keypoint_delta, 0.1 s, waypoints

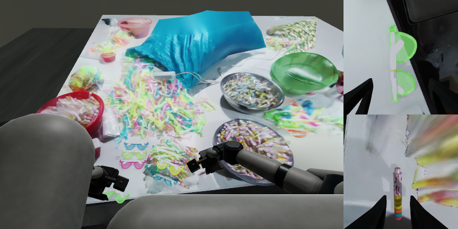R 161 734 365, -9 100 -4, -40 0 91, 29. L -245 700 262, 16 99 -5, -27 -1 -96, 69. Base. Camera 757, 0 71 70, 100 0 0

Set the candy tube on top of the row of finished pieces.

R499510499500501496496501505 L500500500498499494500500503 B500500500
